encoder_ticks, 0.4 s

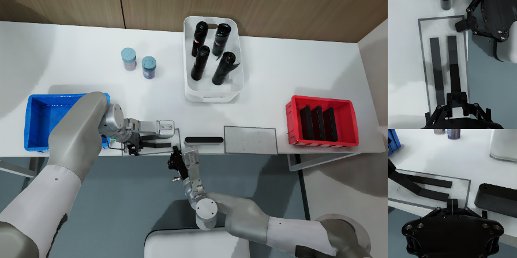R joints 48 -1 -102 -59 76 -12 -48, 491 139 12, 83 30 -47, 34 -94 0, 0. L joints -81 38 110 -56 -34 11 -58, 500 259 49, 1 -28 -96, -100 -9 1, 15. Camera 298 210 875, 29 -15 -94, -2 -99 15
2599,2036,889,1376,2913,1916,1501,0,1124,2478,3300,1406,1656,2175,1391,15

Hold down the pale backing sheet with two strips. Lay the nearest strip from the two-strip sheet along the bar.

2589,2039,903,1376,2900,1929,1502,0,1090,2538,3267,1370,1617,2133,1348,10
